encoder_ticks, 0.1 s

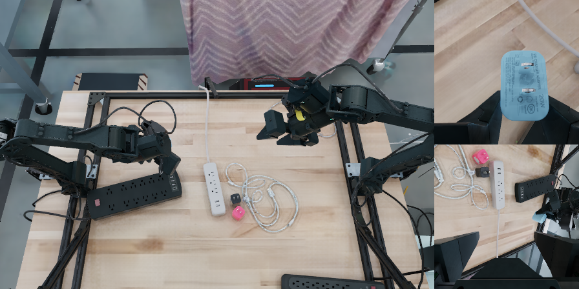R joints -16 73 74 -51 -11 71, 56 -124 261, -2 65 -76, -12 76 64, 80. L joints 4 73 47 -41 -25 -42, 94 190 127, 45 -33 -83, -61 -79 -2, 28. Camera -327 31 1037, 43 -1 -90, -1 -100 1
1870,2882,2884,1464,1921,2859,80,2097,2877,2587,1577,1761,1566,28

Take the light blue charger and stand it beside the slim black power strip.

1834,3009,3013,1367,1862,2994,80,2068,3033,2754,1569,1762,1569,0
